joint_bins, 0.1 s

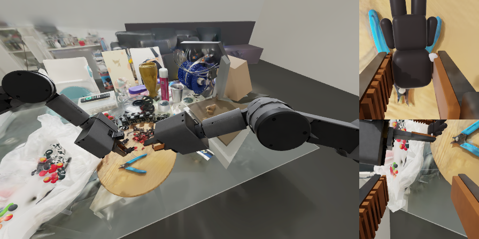R joints 42 78 -83 -64 -36 -125, 517 80 224, 10 84 -53, 16 -54 -83, 36. L joints -45 56 -77 -117 81 31, 560 213 129, -2 -44 -90, -96 -25 14, 20. Base. Camera 297 0 529, 74 0 -67, 1 -100 0

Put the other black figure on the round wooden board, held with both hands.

128 128 128 128 128 128 133 131 132 131 142 132 106 35 128 128 128
